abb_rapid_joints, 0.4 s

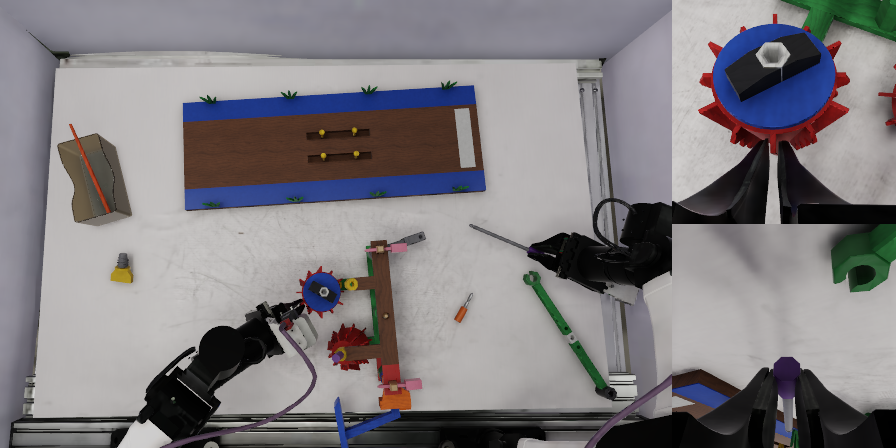R joints -23 111 83 -63 -10 91, 358 -389 65, 8 16 -98, -92 40 -1, 12. L joints -37 75 34 12 17 16, 267 50 106, 49 -73 -48, -86 -50 -11, 3. Camera 310 -6 841, 13 -1 -99, 0 -100 1
T_ROB_R: MoveAbsJ [-23.1,111.3,83.3,-62.7,-10.0,90.8], vmax, fine, tool0;
T_ROB_R: g_MoveTo 12.2;
T_ROB_L: MoveAbsJ [-37.4,74.9,34.1,11.5,16.7,15.7], vmax, fine, tool0;
T_ROB_L: g_MoveTo 2.7;

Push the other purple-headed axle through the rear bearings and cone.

T_ROB_R: MoveAbsJ [-12.9,106.9,91.3,-65.0,-1.9,78.7], vmax, fine, tool0;
T_ROB_R: g_MoveTo 0.0;
T_ROB_L: g_MoveTo 0.0;
